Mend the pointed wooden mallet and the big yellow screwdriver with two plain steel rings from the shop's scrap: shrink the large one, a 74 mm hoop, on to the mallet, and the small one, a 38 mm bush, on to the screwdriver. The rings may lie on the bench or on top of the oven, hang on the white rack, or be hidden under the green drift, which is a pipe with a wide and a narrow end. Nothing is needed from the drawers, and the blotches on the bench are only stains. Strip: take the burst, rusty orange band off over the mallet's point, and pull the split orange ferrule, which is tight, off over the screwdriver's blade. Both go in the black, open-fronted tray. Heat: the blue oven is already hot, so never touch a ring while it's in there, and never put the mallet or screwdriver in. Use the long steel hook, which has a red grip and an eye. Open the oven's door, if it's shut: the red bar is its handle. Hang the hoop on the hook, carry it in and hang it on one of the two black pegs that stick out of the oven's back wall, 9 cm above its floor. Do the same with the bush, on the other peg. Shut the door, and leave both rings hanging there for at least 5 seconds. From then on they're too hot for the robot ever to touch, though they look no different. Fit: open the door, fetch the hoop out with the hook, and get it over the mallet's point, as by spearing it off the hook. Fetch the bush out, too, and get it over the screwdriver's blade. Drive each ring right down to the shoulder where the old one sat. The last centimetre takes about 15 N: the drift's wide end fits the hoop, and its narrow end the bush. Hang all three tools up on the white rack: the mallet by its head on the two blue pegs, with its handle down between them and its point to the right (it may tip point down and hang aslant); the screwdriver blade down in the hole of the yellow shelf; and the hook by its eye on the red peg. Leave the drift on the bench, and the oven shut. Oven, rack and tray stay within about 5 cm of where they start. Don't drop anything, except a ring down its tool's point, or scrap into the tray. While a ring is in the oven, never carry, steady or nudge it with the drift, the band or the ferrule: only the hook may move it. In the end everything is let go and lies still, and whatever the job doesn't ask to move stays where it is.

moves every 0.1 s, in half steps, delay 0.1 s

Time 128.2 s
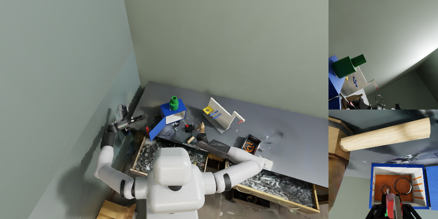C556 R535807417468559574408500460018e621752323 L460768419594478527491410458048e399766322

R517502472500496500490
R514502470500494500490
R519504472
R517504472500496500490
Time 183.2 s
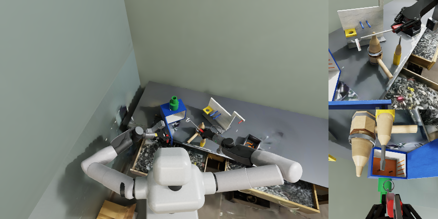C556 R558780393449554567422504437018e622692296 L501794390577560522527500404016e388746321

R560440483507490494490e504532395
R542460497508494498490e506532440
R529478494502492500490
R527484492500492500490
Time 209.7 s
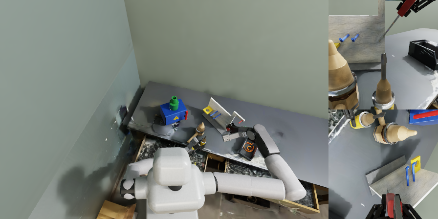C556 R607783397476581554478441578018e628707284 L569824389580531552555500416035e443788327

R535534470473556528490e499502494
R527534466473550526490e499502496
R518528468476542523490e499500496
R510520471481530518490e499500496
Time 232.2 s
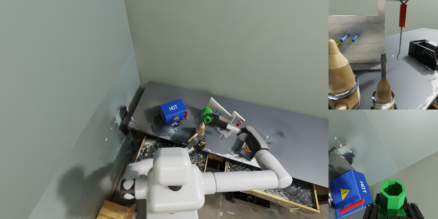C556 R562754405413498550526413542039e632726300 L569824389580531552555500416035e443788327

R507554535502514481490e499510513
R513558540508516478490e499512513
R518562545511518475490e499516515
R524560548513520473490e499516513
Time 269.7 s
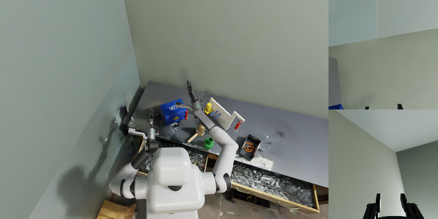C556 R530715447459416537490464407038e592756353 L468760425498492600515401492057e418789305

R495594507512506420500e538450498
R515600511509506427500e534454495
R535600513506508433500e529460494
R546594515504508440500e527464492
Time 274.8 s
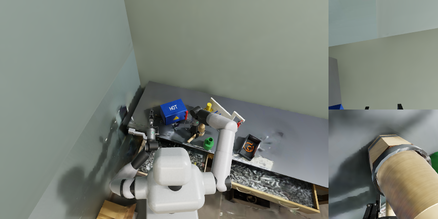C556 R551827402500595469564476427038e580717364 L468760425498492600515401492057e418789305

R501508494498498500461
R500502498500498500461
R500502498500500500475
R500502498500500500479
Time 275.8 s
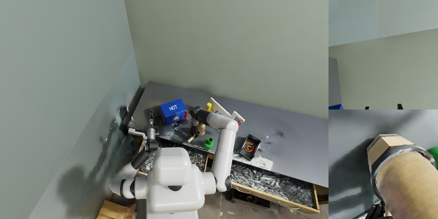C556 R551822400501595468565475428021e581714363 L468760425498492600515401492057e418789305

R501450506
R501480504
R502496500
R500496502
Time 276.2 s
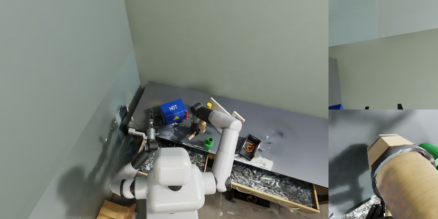C556 R551815401501595469565476428021e582709362 L468760425498492600515401492057e418789305

R500496502
R502496502
R500496502
hold
hold
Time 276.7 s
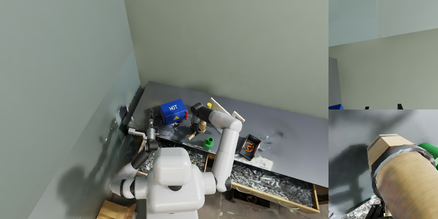C556 R551814401501595469564476427021e583709361 L468760425498492600515401492057e418789305

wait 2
R496500501501504504490e504502499
R485500499500512510490e513502495
R471500500500524518490e525504491
R460496502500538527490e536506486
R453492510501550533490e547506480
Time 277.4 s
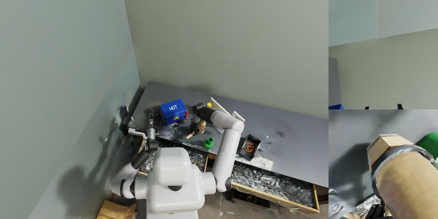C556 R546814401487594470556482419021e586709360 L468760425498492600515401492057e418789305

R453484520500558537490e556508474
R460470533499566541490e563510468
R473462545497576542490e569512461
R491456553492580539490e570514454
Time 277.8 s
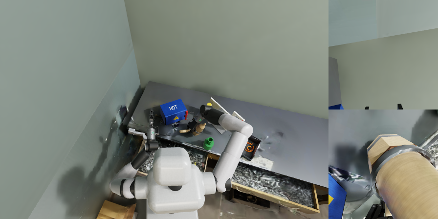C556 R536809407450585484518492402021e597711355 L468760425498492600515401492057e418789305

R508452558489582537490e569516449
R528454557485582536490e568516443
R549460549480578533490e563518440
R562466540476576530490e558520437
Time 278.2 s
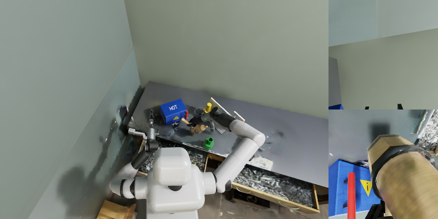C556 R538800419429569514462479410021e611714344 L468760425498492600515401492057e418789305

R567472525473570528490e554520435
R568480510473560526490e548520435
R563486499472552524490e540520438
R555490490472544524490e533518444
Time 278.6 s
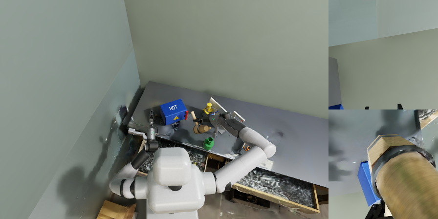C556 R552795424429560536432453444021e621718332 L468760425498492600515401492057e418789305

R543494483476536521490e527516451
R533496483479528517490e520514459
R521496483484518512490e514510470
R510496492491510506490e508506482
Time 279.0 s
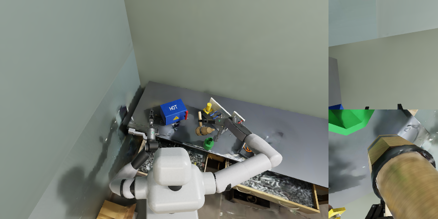C556 R560794421431557543429436471021e626721323 L468760425498492600515401492057e418789305

R503498495e503504493
hold
hold
hold
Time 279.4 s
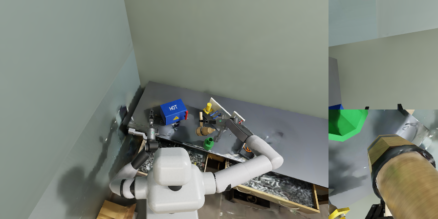C556 R561793420431557544429434474021e627722321 L468760425498492600515401492057e418789305

hold
R498500498500500502490e500502500
R494498499499504506490e500502500
R486494503495508513490e500504500
R484496501492510518490e500506500
R482494502490514522490e502508498
R480492504487518525490e502510498
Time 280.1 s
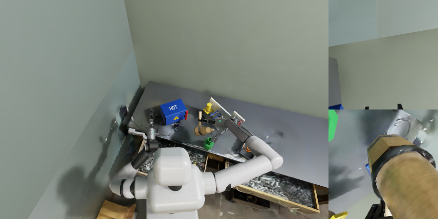C556 R558792420428551546436426482021e627723321 L468760425498492600515401492057e418789305

R480492504483522528490e501510496
R483494506480524533490e501512496
R487498505478526533490e501512496
R493500506476528534490e503512495
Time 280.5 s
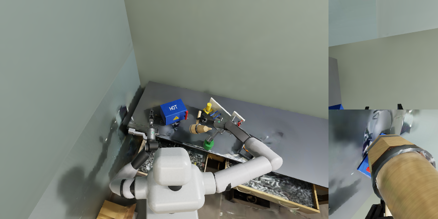C556 R555789422426541553453412502021e627725320 L468760425498492600515401492057e418789305

R495504505473528534490e503512493
R499508504471528535490e503514495
R502514502470528533490e503512493
R506518501470526531490e503512493
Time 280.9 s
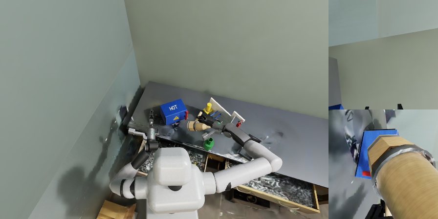C556 R554789424429533562480406528021e628727319 L468760425498492600515401492057e418789305

R508520498470526531490e503510493
R508522498471524529490e503510493
R507526494473522526490e501508494
R507524494474520524490e501506494
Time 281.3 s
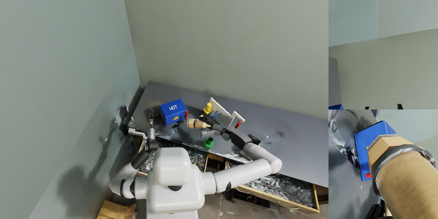C556 R556793424434532568508413549021e628729317 L468760425498492600515401492057e418789305

R506524491477516519490e501506494
R505518493483512514490e501504496
R503514493486508511490e501504496
R501506496491504508490e502502498
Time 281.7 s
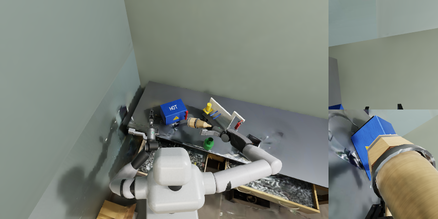C556 R558797423437534570525424560021e628730317 L468760425498492600515401492057e418789305

Re500500500
hold
hold
hold
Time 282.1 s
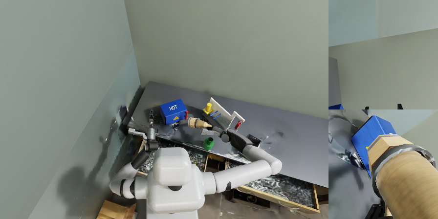C556 R558798423438535570528426561021e629730316 L468760425498492600515401492057e418789305

hold
R498500500500502502490e500500500
R500502502496506509490e498502502
R502508502488510519490e498506502
R505510503485512528490e497510505
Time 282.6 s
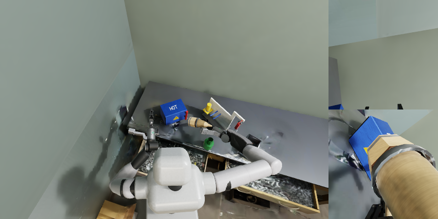C556 R558798423438533571534429562021e628731316 L468760425498492600515401492057e418789305

R508512507483516534490e497512507
R514516509480522539490e497514507
R521518512478526541490e497516507
R530522514479530543490e495518507
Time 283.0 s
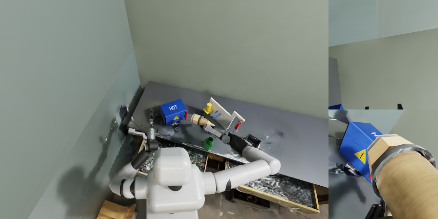C556 R562799425441527576559450563021e628733317 L468760425498492600515401492057e418789305

R538526514480532541490e495520505
R544530513482532539490e497520505
R548532512485532536490e497520505
R549532510486530532490e497518505
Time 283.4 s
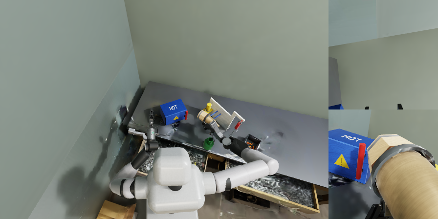C556 R571803428454521586584481550021e628736317 L468760425498492600515401492057e418789305

R542532505489524525490e497514503
R531524504492518518490e498512502
R516516501494510511490e498508502
R502506500e498504502
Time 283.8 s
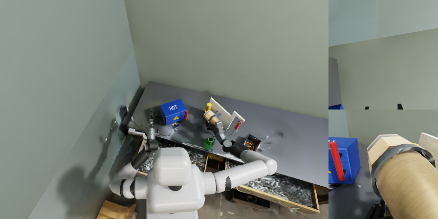C556 R580809430465521591593499536021e627738318 L468760425498492600515401492057e418789305

R494500501
R494502501
R494502501
R494502499
R494500499
R496500501
R496500501
hold
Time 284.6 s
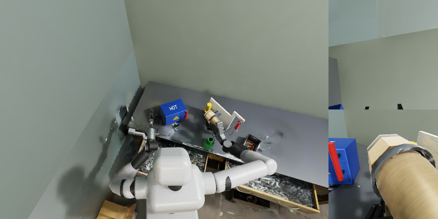C556 R580809430466521592594500535021e627739318 L468760425498492600515401492057e418789305

hold
hold
R510500508
R519502514502502502490
R522502518
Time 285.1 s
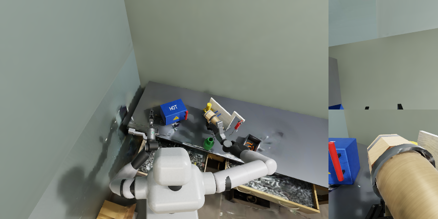C556 R581809431465521591594500535021e627739318 L468760425498492600515401492057e418789305

R520502516
R522498518
R528498519
R526498519
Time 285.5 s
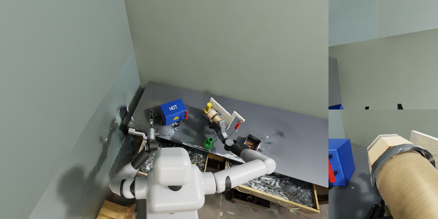C556 R586810434466520592594501535021e626740319 L468760425498492600515401492057e418789305

R526496519
R525496519
R527496521
R517496515
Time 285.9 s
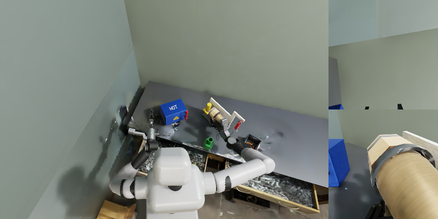C556 R590810437466520592594501535021e626740321 L468760425498492600515401492057e418789305

R510506508
R503516503
R500518502
R500514500
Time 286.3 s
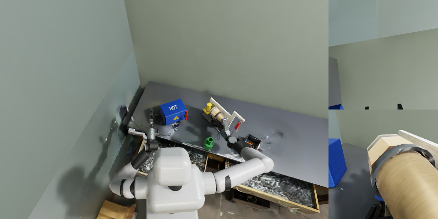C556 R592811439466520592594500535021e625742322 L468760425498492600515401492057e418789305

R502508500498500500517
R502504498498500500517
R502502500500500500514
R504504499
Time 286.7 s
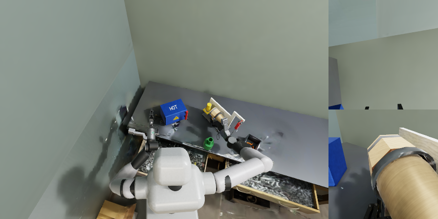C556 R592812439466520592594501535035e625742323 L468760425498492600515401492057e418789305

R504504499
R500504498
R500504498
R503500487
R508498478
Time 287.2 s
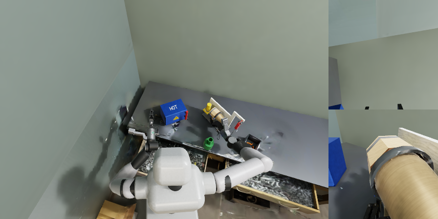C556 R592812439466519592594501535036e625742322 L468760425498492600515401492057e418789305

R515496476
R518496478
R514496479
R514498479
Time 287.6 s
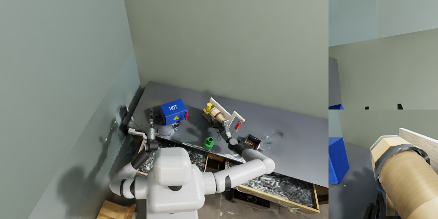C556 R593811434465520592594501535036e626741320 L468760425498492600515401492057e418789305

R514498481
R515498483
R513498485
R510498488
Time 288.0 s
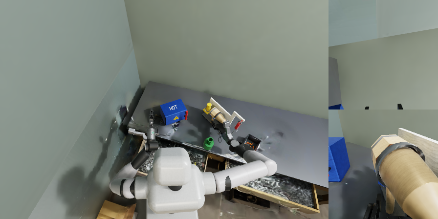C556 R594811431465520592594501535036e627739317 L468760425498492600515401492057e418789305

R510498490
R512498489
R512498487
R510498488
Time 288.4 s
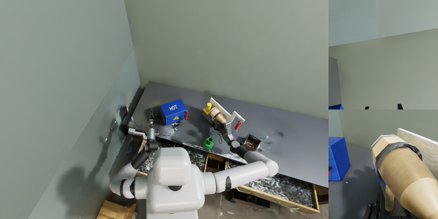C556 R595810429465520592594501535036e628738316 L468760425498492600515401492057e418789305

R510498488
R510498488
R510498488
R510498488
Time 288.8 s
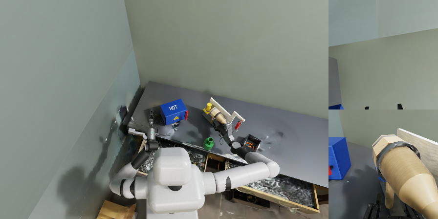C556 R596810427465520592594501535036e628738315 L468760425498492600515401492057e418789305

R510498488
R510500490
R510498490
R508498490
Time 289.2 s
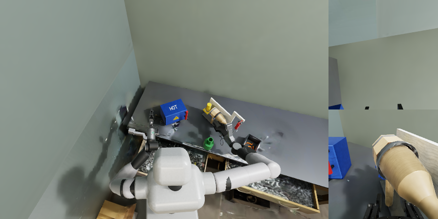C556 R596810426465520592594501535036e629737313 L468760425498492600515401492057e418789305

R507500494
R505500497
R505500497
R505500497
R506500499
hold
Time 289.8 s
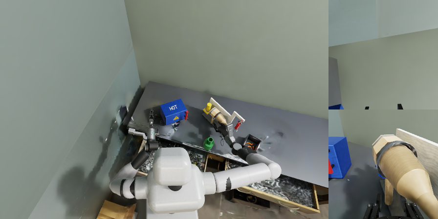C556 R597809425466520592594501535036e629736313 L468760425498492600515401492057e418789305

hold
hold
hold
hold
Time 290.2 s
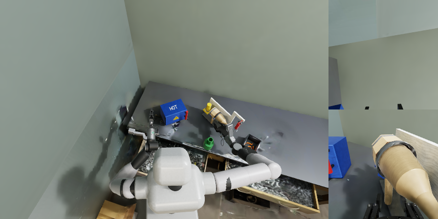C556 R597809425466520592594501535036e629736313 L468760425498492600515401492057e418789305

hold
hold
hold
hold
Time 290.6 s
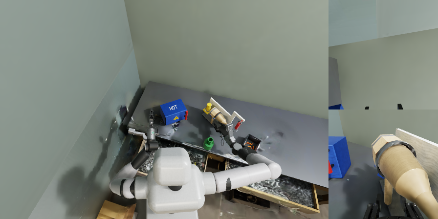C556 R597809425466520592594501535036e629736313 L468760425498492600515401492057e418789305

hold
hold
hold
hold
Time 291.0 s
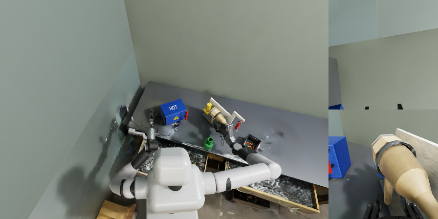C556 R597809425466520592594501535036e629736313 L468760425498492600515401492057e418789305

done
